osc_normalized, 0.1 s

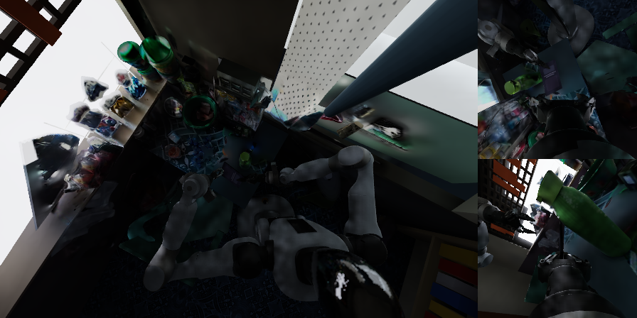R 313 235 113, 4 96 -26, 50 -24 -83, 10. L 334 357 221, 21 -18 -96, -51 82 -26, 101. Camera 248 231 1192, 17 -1 -98, -8 -100 0

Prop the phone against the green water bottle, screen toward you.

[0.010, -0.044, -0.007, -0.043, -0.073, 0.066, 1.00, -0.002, 0.018, 0.013, 0.000, 0.000, 0.000, -0.99]
